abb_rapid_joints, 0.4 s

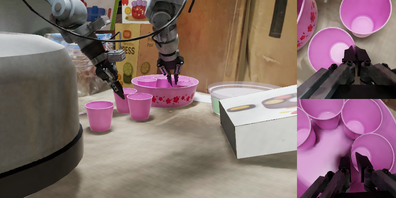R joints -7 72 -79 66 86 -20 27, 549 -17 70, 48 18 -86, 57 -81 14, 13. L joints 14 -56 87 -94 -61 18 -29, 322 9 63, 35 -37 -86, -86 -50 -14, 3. Camera -255 -643 291, 70 66 -26, 69 -73 1
T_ROB_R: MoveAbsJ [-6.6,71.9,-78.6,65.5,85.6,-19.6,26.8], vmax, fine, tool0;
T_ROB_R: g_MoveTo 12.6;
T_ROB_L: MoveAbsJ [14.2,-56.3,87.0,-94.4,-61.5,18.1,-29.3], vmax, fine, tool0;
T_ROB_L: g_MoveTo 2.8;

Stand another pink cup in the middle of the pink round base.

T_ROB_R: MoveAbsJ [-3.8,64.8,-76.2,79.5,89.2,-21.7,33.5], vmax, fine, tool0;
T_ROB_R: g_MoveTo 11.8;
T_ROB_L: g_MoveTo 0.0;
